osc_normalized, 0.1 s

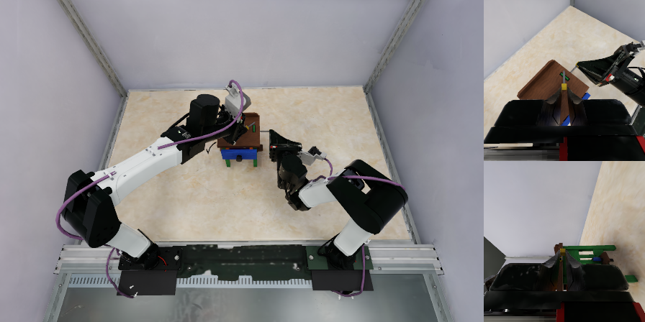R 376 -108 174, 100 -4 -2, -2 -1 -100, 10. L 365 -7 226, 59 -69 -42, -76 -64 0, 10. Camera -108 -19 862, 48 3 -88, 0 -100 -3

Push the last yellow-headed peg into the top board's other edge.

[-0.001, -0.010, -0.001, 0.000, 0.000, 0.000, 1.00, 0.000, 0.000, 0.000, 0.000, 0.000, 0.000, 1.00]
